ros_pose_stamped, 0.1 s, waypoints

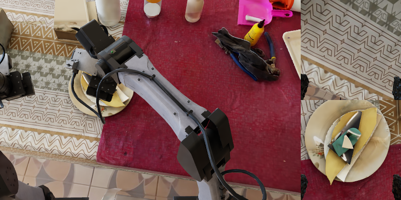R 352 79 168, 28 22 -94, 93 -29 21, 93. L 316 339 118, 16 5 -99, 31 -95 1, 93. Camera -10 -9 903, 37 -5 -93, -1 -100 5
right_pose: {position: {x: 0.3524, y: 0.0790, z: 0.1679}, orientation: {x: -0.782, y: -0.597, z: -0.180, w: 0.004}}
right_gripper: {position: 0.0933}
left_pose: {position: {x: 0.3157, y: 0.3393, z: 0.1179}, orientation: {x: -0.984, y: -0.158, z: -0.083, w: 0.010}}
left_gripper: {position: 0.0932}

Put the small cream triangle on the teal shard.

right_pose: {position: {x: 0.3514, y: 0.0795, z: 0.1726}, orientation: {x: -0.780, y: -0.596, z: -0.192, w: 0.004}}
right_gripper: {position: 0.0940}
left_pose: {position: {x: 0.3157, y: 0.3392, z: 0.1186}, orientation: {x: -0.984, y: -0.157, z: -0.086, w: 0.010}}
left_gripper: {position: 0.0940}
